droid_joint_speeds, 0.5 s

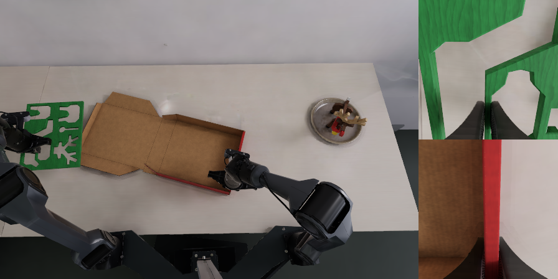R joints 38 103 -52 1 44 63, 201 -93 33, 0 1 -100, -29 -96 -1, 8. L joints 39 120 -92 1 66 36, 323 575 103, 5 4 -100, 7 -100 -4, 6. Camera 7 -11 956, 37 -1 -93, -2 -100 0

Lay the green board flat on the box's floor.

[0.27, 0.21, -0.32, 0.02, 0.11, 0.59, 1.00, 0.00, 0.00, 0.00, 0.00, 0.00, 0.00, 1.00]
